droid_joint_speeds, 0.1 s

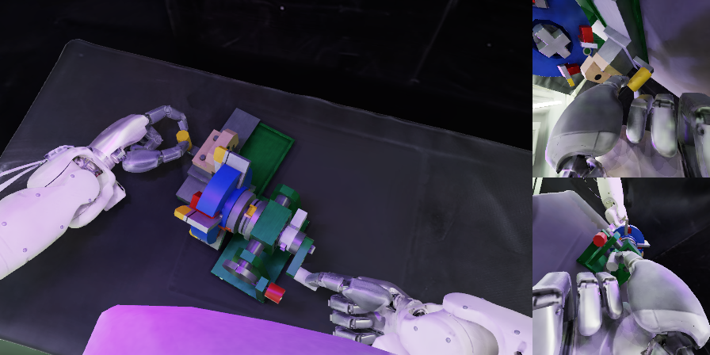R joints 93 -55 -40 112 21 -6 -9, 325 -29 107, 1 100 0, -1 0 100, 16, tips -41 -82 196, -39 -105 197, -21 -75 99, -2 -79 92, 15 -87 82. L joints 38 -50 32 69 -72 -12 17, 533 241 71, 34 -80 -50, 92 39 0, 21, tips -44 82 196, -43 112 197, -20 75 102, 0 77 96, 19 83 84. Camera 187 3 796, 38 9 -92, 24 -97 0

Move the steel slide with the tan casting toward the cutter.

[0.00, 0.00, 0.00, 0.00, 0.00, 0.00, 0.00, 1.00, 0.000, 0.000, 0.000, 0.000, 0.000, 0.000, 0.000, 0.000, 0.000, 0.000, 0.000, 0.000, 0.000, 0.000, 0.000, 0.03, 0.04, 0.00, -0.05, -0.01, 0.02, 0.00, 1.00, 0.000, 0.000, 0.000, 0.000, 0.000, 0.000, 0.000, 0.000, 0.000, 0.000, 0.000, 0.000, 0.000, 0.000, 0.000]
